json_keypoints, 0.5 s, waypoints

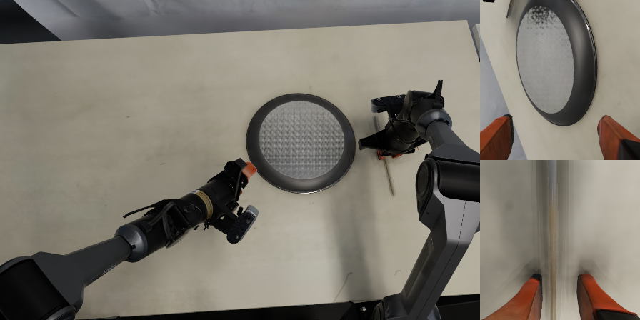R 378 -377 13, -1 -1 -100, 6 -100 1, 26. L 292 -35 121, 53 -59 -61, -40 46 -79, 60. Camera 1 -12 982, 36 -2 -93, -6 -100 0
{"right": {"points": [379.3, -376.3, 132.7, 376.9, -353.8, 12.6, 379.7, -400.2, 12.8]}, "left": {"points": [228.6, 36.5, 193.6, 275.7, -16.5, 88.9, 307.9, -52.9, 152.2]}}

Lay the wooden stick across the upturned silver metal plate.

{"right": {"points": [376.9, -373.9, 128.7, 375.8, -364.9, 8.6, 377.0, -384.9, 8.8]}, "left": {"points": [228.4, 35.4, 194.5, 275.6, -16.3, 89.2, 308.0, -53.1, 151.9]}}
